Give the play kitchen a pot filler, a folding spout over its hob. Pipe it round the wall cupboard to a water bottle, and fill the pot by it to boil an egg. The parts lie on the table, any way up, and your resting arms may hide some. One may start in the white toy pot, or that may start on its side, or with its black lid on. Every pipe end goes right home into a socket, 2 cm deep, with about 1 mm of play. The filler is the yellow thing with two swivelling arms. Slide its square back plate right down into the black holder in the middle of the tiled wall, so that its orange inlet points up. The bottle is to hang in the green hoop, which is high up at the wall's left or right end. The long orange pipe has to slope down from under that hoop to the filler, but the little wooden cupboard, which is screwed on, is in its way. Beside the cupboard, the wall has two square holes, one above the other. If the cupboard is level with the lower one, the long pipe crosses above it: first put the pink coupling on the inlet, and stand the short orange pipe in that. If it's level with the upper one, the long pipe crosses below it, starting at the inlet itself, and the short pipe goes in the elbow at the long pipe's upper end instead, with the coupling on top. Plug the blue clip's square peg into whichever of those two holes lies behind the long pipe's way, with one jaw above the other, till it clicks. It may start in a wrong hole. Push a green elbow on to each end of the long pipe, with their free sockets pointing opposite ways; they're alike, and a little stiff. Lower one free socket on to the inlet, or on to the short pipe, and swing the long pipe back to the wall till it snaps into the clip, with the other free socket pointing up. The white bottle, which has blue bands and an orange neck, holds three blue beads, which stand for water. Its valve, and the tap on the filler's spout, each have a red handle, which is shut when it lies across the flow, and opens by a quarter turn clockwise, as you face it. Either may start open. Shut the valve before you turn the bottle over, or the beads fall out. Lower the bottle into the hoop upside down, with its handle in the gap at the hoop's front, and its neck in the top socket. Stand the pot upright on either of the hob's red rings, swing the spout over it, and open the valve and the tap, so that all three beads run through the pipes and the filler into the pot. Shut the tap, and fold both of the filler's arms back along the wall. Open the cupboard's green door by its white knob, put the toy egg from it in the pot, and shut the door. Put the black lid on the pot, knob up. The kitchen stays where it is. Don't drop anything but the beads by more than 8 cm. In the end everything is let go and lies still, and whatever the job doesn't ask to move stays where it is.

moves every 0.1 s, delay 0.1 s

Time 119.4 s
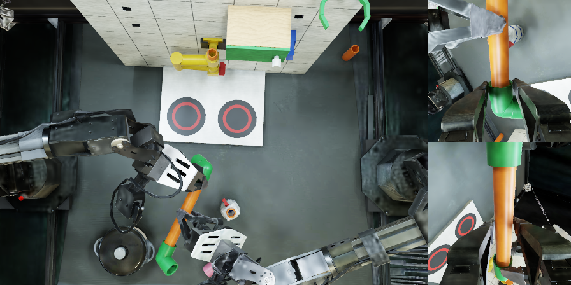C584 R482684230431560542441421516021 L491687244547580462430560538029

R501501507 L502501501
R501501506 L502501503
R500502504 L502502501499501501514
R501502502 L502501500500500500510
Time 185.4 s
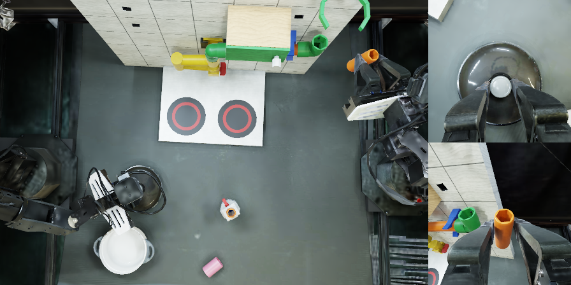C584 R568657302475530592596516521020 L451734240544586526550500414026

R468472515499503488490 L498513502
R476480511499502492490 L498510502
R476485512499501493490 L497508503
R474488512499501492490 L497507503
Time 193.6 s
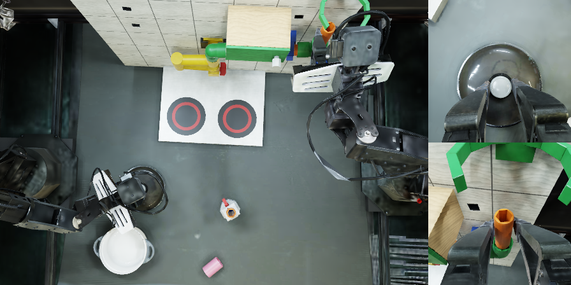C584 R550653312489539592599495514020 L453737240546585527550500413025

R498508499 L494508502
R498505499 L494508502
R498505499 L494507502
R498506499 L494507502
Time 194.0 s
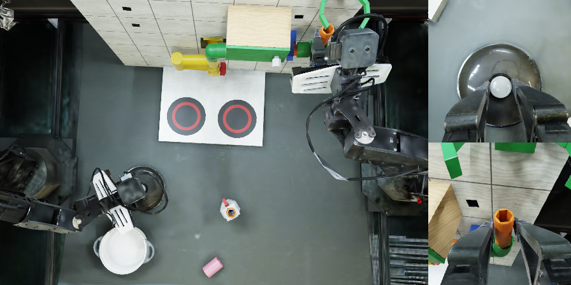C584 R550655312489538592599495514020 L453737240546585527550500413025

R498508498 L493508502
R498508498 L493508502
R497509498 L494507502
R498509498 L494507502
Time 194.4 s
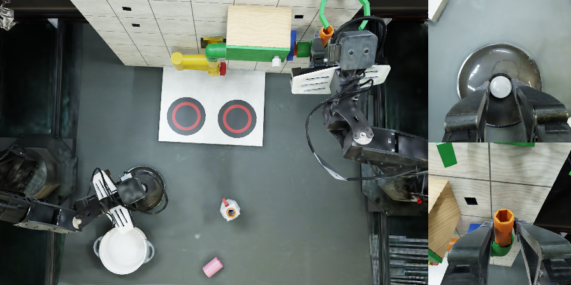C584 R550657312489538592599495513020 L453737240546585527550500413025

R497507498 L494507502
R497507498 L494508502
R497506498 L494508502
R497505498 L494507502
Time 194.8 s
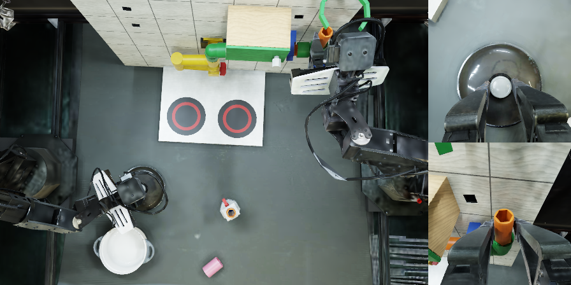C584 R550658312490538592599495513020 L453737240546585527550500413025

R497504498 L493508502
R498504498 L494507502
R497504498 L494507502
R497504498 L493508502
R497504498 L493508502
R497504498 L494508503
R497504498 L494507502
R497504498 L494507502
R497504498 L494507502
R497504498 L494507502
R497504498 L494507502
R497504499 L494507502
R497504498 L493508502
R498504498 L494508502
R497504498 L493508502
R497504498 L494507502
R497504498 L493507502
R498504498 L494507502
R498504498 L494507502
R498504498 L494507502
R497504498 L494507502
R497504498 L494507502
R498504498 L494507502
R498502499499499499517 L495507502500500502522
R499502500498499500517 L496507502500500502522
R499501500498499500514 L497506501500500502518
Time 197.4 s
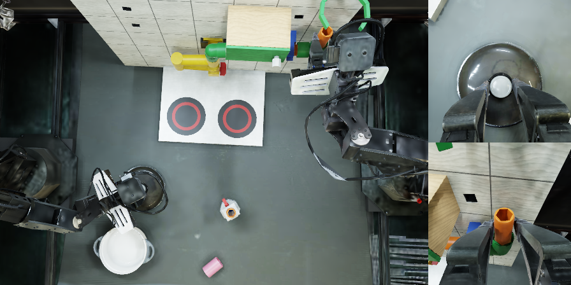C584 R550658312489538592599495514034 L452737241546585526550500413043

R500499501 L497505500
R501496502 L498504500
R502495502 L498504500
R502494500 L498502499
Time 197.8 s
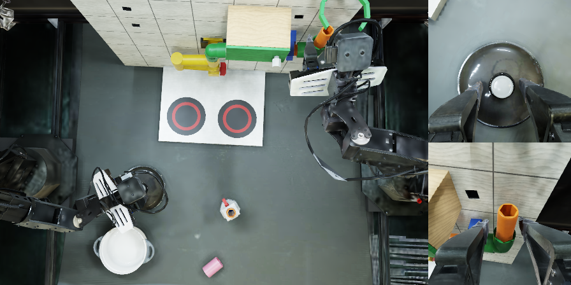C584 R550659312488539591599494515035 L452738241546585526550500413045

R501493497 L497501499
R502490489 L495494498
R502488481 L493488496
R497488470499497501500 L490477492
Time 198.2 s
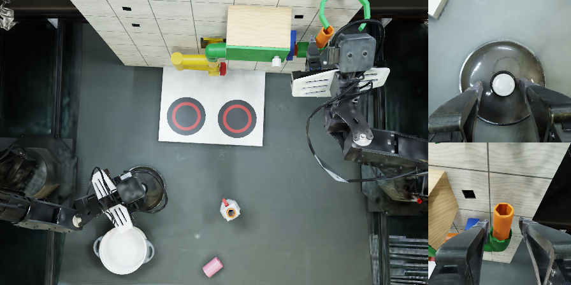C584 R551658309490539591599494514035 L451736241544586527550501414046

R494490464499495499500 L489470486500501500500
R491496464498491497520 L484471478499502500490
R488502464496489494520 L480475472499502500490
R490503474496491495512 L484482476499502500494
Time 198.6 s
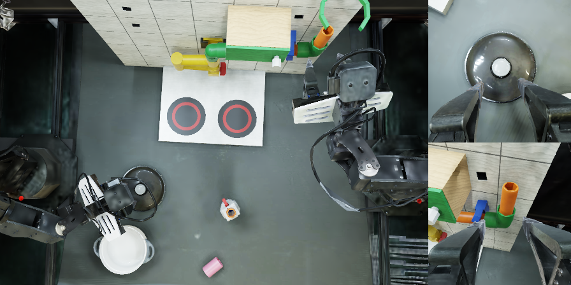C584 R549657297483542589597490523054 L445727236544586527549502413037

R490506476496490495500 L483486473
R488507477496489494500 L481488470499502500500
R486510473496487493500 L478487464499504501500
R484513470495486491500 L476489462499503501500
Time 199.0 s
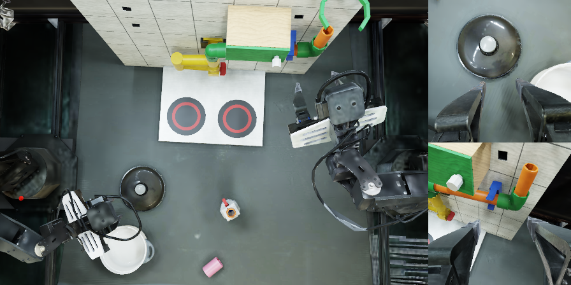C584 R545659290477547585593484534055 L438723226544586525546502411037

R483515467495484490500 L477490463498503501500
R486512473496487492500 L483493471
R485511471495486492500 L488497479
R484513468495485490500 L492501483
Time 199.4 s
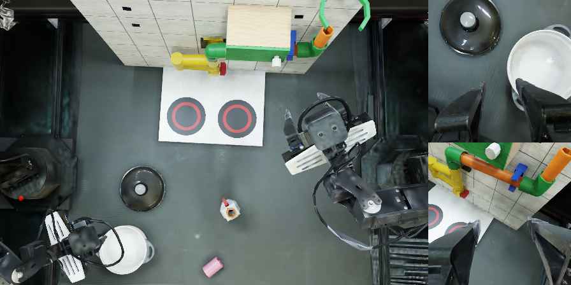C584 R541664281469554578583476550055 L431721216544587522544501410037

R485509474496488493500 L495501487
R484508472495488493500 L499503492
R483509469494485492500 L502506496
R485507474495488494500 L503505498
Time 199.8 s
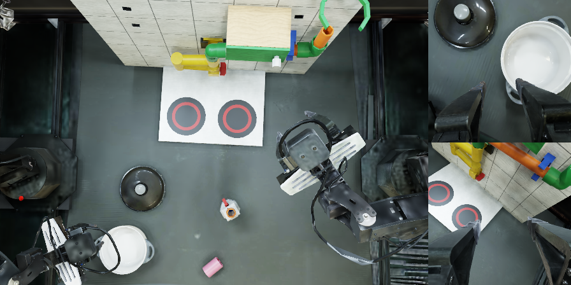C584 R536668271464562569571470564055 L430722214544587522543501410037

R484507471495487493500 L502505500
R482509467495485491500 L502504501
R485506473495488494500 L502503501
R485507471494487494500 L501503502
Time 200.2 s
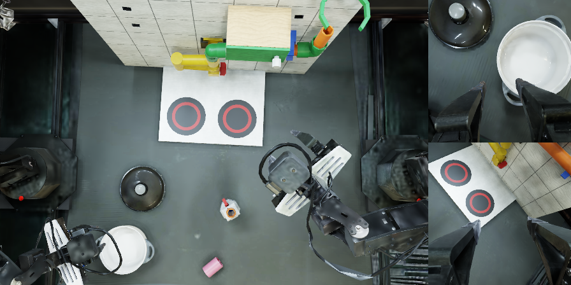C584 R531672262460570559556467576055 L431723213545587521543500410037

R483509467494485492500 L500503502
R485506472495488494500 L500503502
R484507470495487494500 L500502502
R483508467494485492500 L500501502
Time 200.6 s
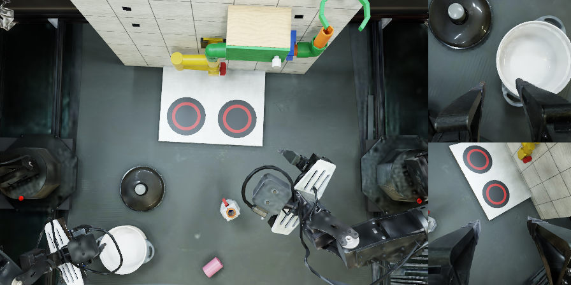C584 R526676253460577550540466585055 L431723213545587521543500410037

R486506472495488494500 L500502502
R486507470494487494500 L500503503
R483509466494485492500 L499503503
R486507471495488494500 L500502502
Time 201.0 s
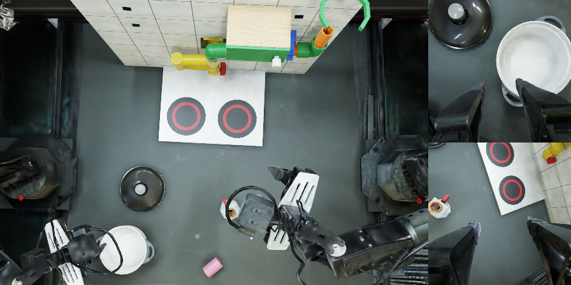C584 R522679245461583541525467591055 L431723213545587521543500410037

R485507469494488494500 L499502503
R483508466493485493500 L500502502
R486507471494488494500 L500502503
R486509469494488494500 L500502503
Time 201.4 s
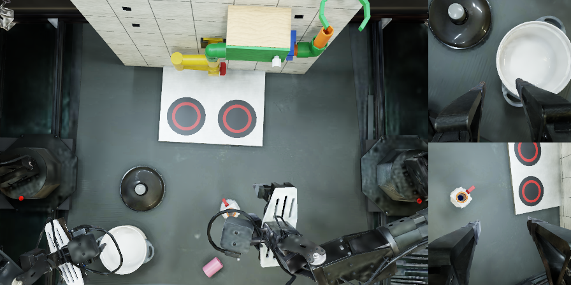C584 R517684236464588531508470595055 L431723213545587521543500410037

R484510466494485493500 L500502503
R486508469494487495500 L499502502
R485509468493487495500 L500502502
R484511466493486493500 L500502502
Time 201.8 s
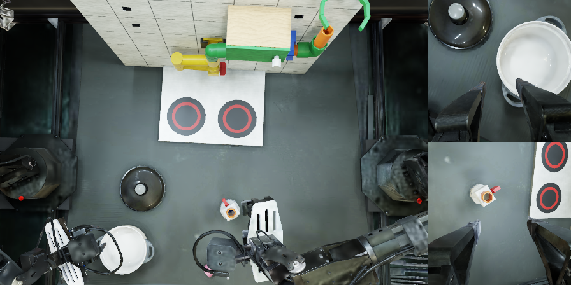C584 R513689228469593521491475596055 L431723213545587521543500410037

R486510469494488494500 L500502502
R486510468494488494500 L500501502
R485513466493486493500 L500501502
R487511469494487494500
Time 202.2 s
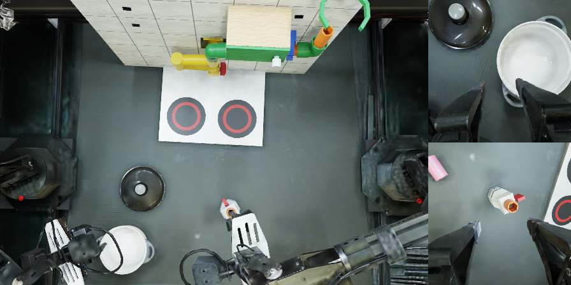C584 R507696218476596512474481595055 L431723213545587521543500410037

R486512468494488494500 L499502501
R486514465493487494500
R487513467493487494500 L500501502
R486513467493487494500
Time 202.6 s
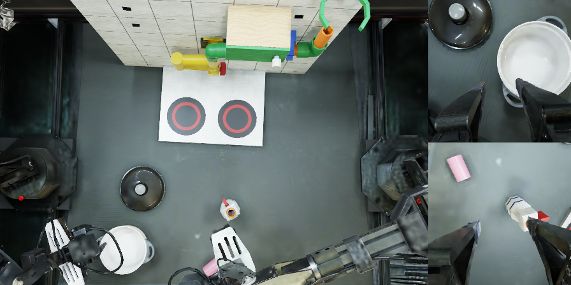C584 R503704209485599505459489590055 L431723213545587522543500410037

R485516466493487494500
R486514467493488495500
R488514469494488495500 L499501502
R489511472494490496500
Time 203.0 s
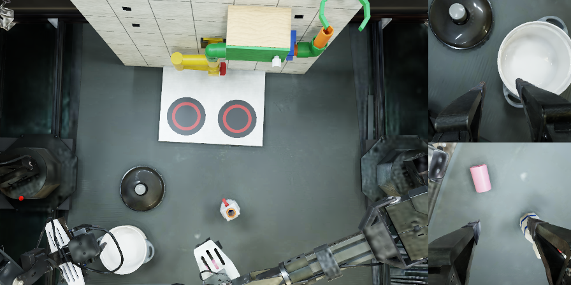C584 R498714200495600498445499583055 L431723213544587522543500410037

R491508475494491497500
R494502481495494499500
R495499484496495500500
R495499486496496500500
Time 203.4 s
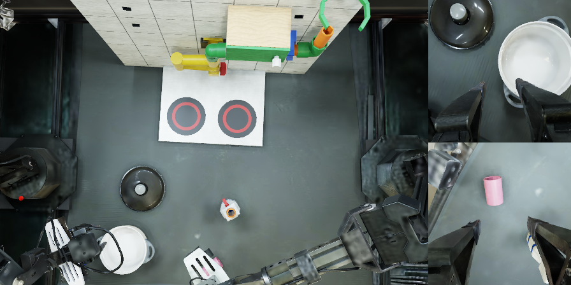C584 R496718196499600496440503580055 L431723213544587522543501410037

R496500487496497500500
R496498487496497501500
R497494489496497502500
R497494491497498502500
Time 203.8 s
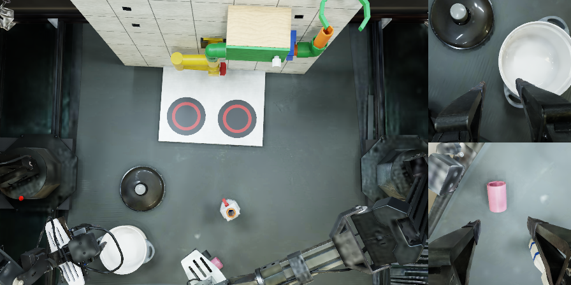C584 R495722195501600495438504579055 L431723214544587522544501410037

R497495491497498502500
R498496491497499502500
R497495491497499503500
R499494491497499502500
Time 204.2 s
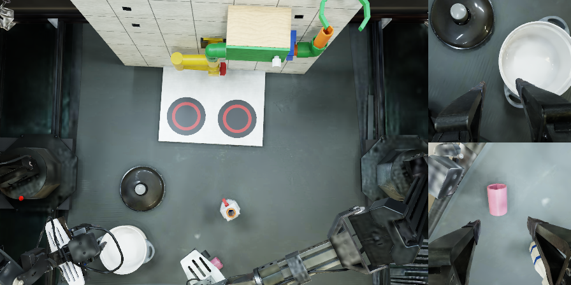C584 R495723194501600495438504579055 L431723214544587522544501410037

R500494493497499502500
R500493493497499501500
R501492494
R501492493
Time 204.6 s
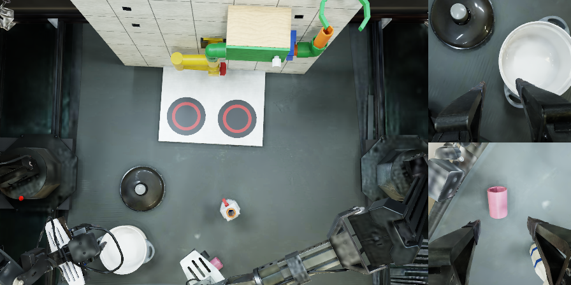C584 R495724194501600495438505579055 L431723214544587522544501410037

R500491494498499501500
R499491494498499502500
R499490494498499502500
R498489493497499502500
R499490493497499502500
